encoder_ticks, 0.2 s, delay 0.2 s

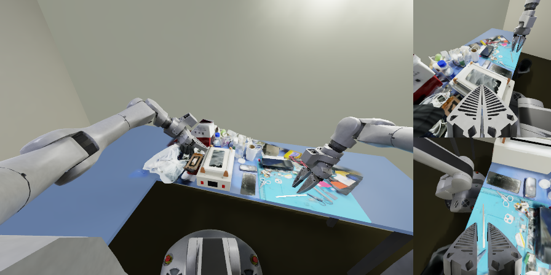R joints -14 -62 -88 -53 18 19 76, 261 -401 62, -2 34 -94, 100 8 0, 29. L joints 26 33 52 -66 -19 32 -63, 417 36 177, 21 -68 -71, -96 -29 0, 0. Base. Camera -237 25 630, 86 1 -51, 1 -100 0
1883,1343,1041,1443,2251,2261,2913,29,2342,2422,2639,1294,1833,2407,1326,0,0,0,2048

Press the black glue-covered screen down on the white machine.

1909,1389,949,1508,2291,2296,2874,29,2312,2355,2700,1386,1805,2367,1370,0,0,0,2048
